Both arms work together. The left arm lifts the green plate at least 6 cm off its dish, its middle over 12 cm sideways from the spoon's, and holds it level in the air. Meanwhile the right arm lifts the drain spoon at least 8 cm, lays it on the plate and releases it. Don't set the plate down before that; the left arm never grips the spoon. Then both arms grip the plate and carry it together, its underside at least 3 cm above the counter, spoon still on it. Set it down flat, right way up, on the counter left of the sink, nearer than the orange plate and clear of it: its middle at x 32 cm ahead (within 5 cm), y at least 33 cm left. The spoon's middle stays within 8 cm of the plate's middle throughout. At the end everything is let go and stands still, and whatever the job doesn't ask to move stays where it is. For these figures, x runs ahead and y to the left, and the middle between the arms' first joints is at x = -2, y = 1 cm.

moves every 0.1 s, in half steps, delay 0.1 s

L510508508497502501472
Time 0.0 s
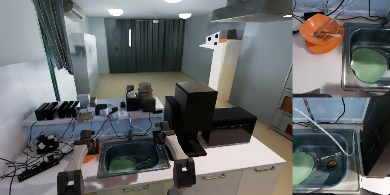C522 R528688479485564576599503517073 L404695458485570570598501521074

L523516514493506502472
L541532529487510506484
L555548543480514508505
L553558542478512509500
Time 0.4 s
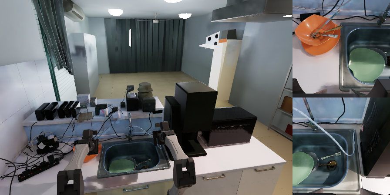C522 R528688479485564576599503517073 L408695461488571569599502515046

L549562541477510511500
L547556540479508512500
L552554546479508512500
L536544532481504510500
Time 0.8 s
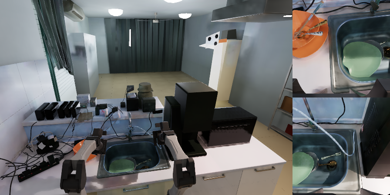C522 R528688479485564576599503517073 L418703468491577563600507505044

L538550526480504510500
L541556523477506511500
L553564529472510513500
L540560512473506512500
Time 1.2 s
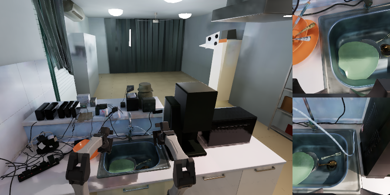C522 R528688479485564576599503517073 L427708477493580559599511497044

L538566501468506512500
L540568495465508515500
L550572503465510515500
L562582498460514518500
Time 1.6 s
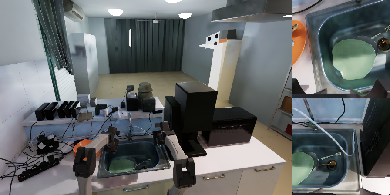C522 R528688479485564576599503517073 L434713481493584553599514490044

L559588489457514519500
L551582486457514519500
L550582484457514521500
L550582484457516521500
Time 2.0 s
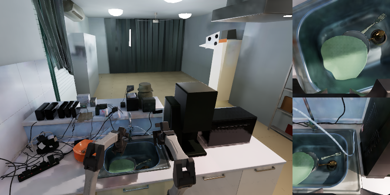C522 R528688479485564576599503517073 L447723485494591541596517478044

L546580482459516521500
L541588479460518522500
L536594477462518523500
L525588477465516522500
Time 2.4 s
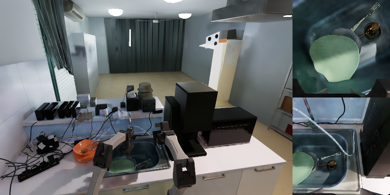C522 R528688479485564576599503517073 L457731488493594532594518469044

L520596479472516520500
L516600480474516519500
L510592482479516518500
L513592488482514515500
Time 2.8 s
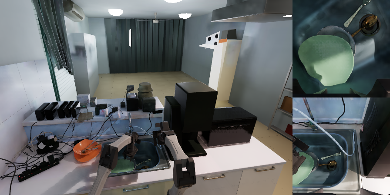C522 R528688479485564576599503517073 L463741490491596525590519462044

L512588485484512516500
L509582486486510514500
L505566487487508512500
L501560485490506511500
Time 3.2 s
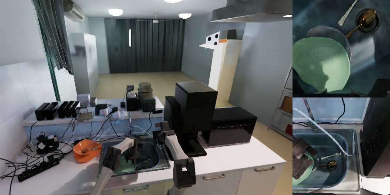C522 R528688479485564576599503517073 L466752490489597521588519456044

L500556487490504511500
L499556485490504511500
L500560483490504511500
L497560478488504511500
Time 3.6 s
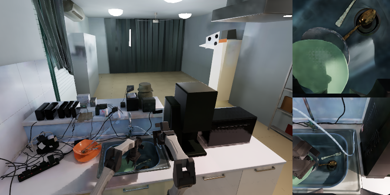C522 R528688479485564576599503517073 L467754491489597521588519456044

L497554480490504511500
L498554482490502509500
L498556482490502509500
L500556483490502509500
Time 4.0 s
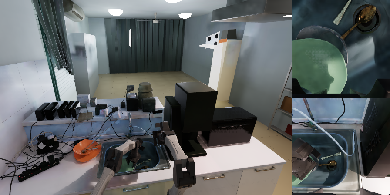C522 R528688479485564576599503517073 L467757490488597519587519455044

L499550485490502509500
L501544485493502508500
L499536485493502508500
L496534482493502508500
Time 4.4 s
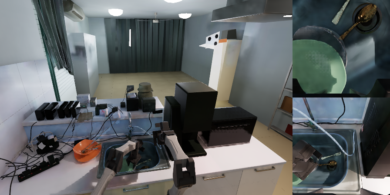C522 R528688479485564576599503517073 L468759490488597519587519455044

L495534483493502508500
L495534483493502508500
L495534483493502508500
L493530485493500508500
L493522489494500504500
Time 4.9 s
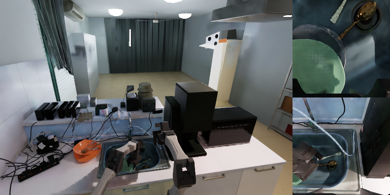C522 R528688479485564576599503517073 L468761489487597518586520454044

L494510494
L495500496
L496496499
L496496499
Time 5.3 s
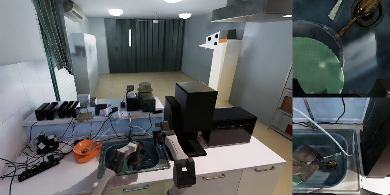C522 R528688479485564576599503517073 L467764487485598516586521453044

L497494501
L499494504
L501492504
L501492504
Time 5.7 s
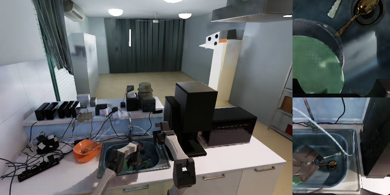C522 R528688479485564576599503517073 L467764487484598515586521453044

L501492504
L501492503
L503492503
L501498504502500501500
L501504504503500503500
L497516508506498508500
L494530511509496512500
L492548512512496515500
L490564511511496517500
L487576506509496518500
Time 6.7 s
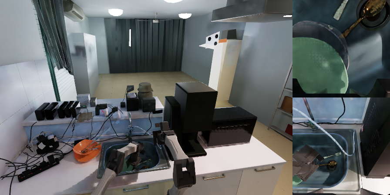C522 R528688479485564576599503517073 L465765489480596520585527455044

L487582502507496517500
L490568499505496515500
L491556497502498511500
L495540496502498507500
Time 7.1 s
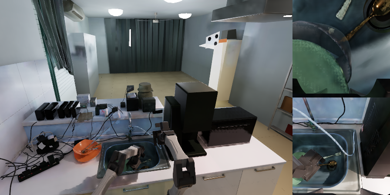C522 R528688479485564576599503517073 L464772490473594523583534457045

L499530496
L501526496
L500526494
L503524492
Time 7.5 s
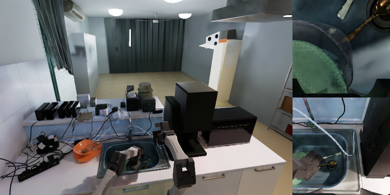C522 R528688479485564576599503517073 L463774491472593524583536457045

L503524492
L501522492499498502488
L500520489497500501488
L499514491497500501489
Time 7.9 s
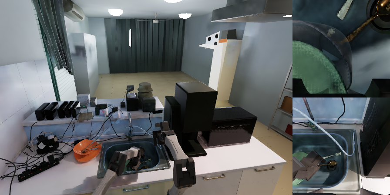C522 R528688479485564576599503517073 L464775491471593524583537458034

L494506498
L494504498498500499490
L497504497496500499493
L499498497496500499474
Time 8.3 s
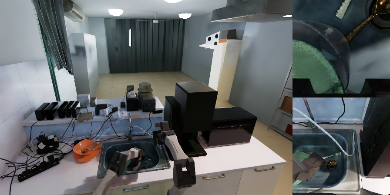C522 R528688479485564576599503517073 L464776490470592525582538458027

L497492497496500499475
L494480500497500501477
L489470500499500504479
L485460501505496515479
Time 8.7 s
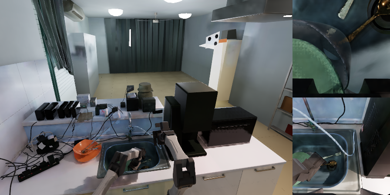C522 R528688479485564576599503517073 L464775490467591527582542460022

L480450503511494523481
L476442507517492531482
L471436509521490537484
L474428514523494538488
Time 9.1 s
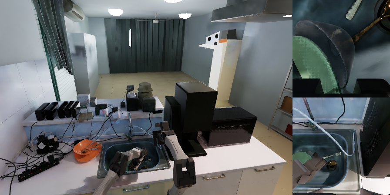C522 R528688479485564576599503517073 L462770491456584532577553466010

L475422517521500537491
L481410525519512530494
L487396536519522526500
L488376540517534523500
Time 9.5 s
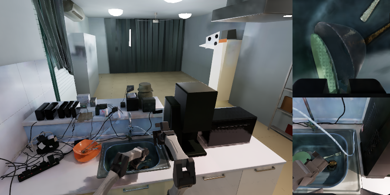C522 R528688479485564576599503517073 L461766492448577537571563469005

L487346548519542519500
L489346549520534516496
L491354550521526514495
L494362547519520513494
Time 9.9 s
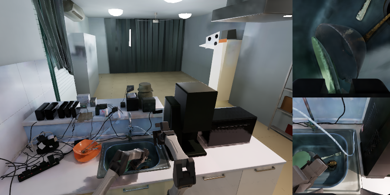C522 R528688479485564576599503517073 L460764492450575543564566460008

L489344543519530511493
L492346542519530511493
L491348544521526512493
L492360546521518514492
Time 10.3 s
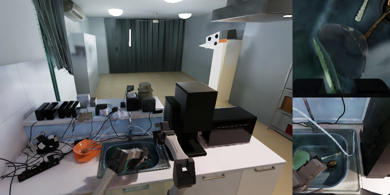C522 R528688479485564576599503517073 L460760492453575547561565455006

L487354538521528512500
R497506501499496497500 L481348523519538507500
R497506503 L484354522518532504500
R497506501 L497360539524522498498
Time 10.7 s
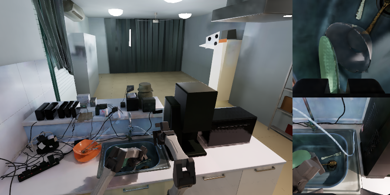C522 R528688479485564576599503517073 L457751490457575551548566443004

R494512504499494497500 L497356545527526497497
R483532511497484490460 L482360521525534500497
R470554519495472483460 L467354497524542504497
R457578525491462478466 L460360486534538506497
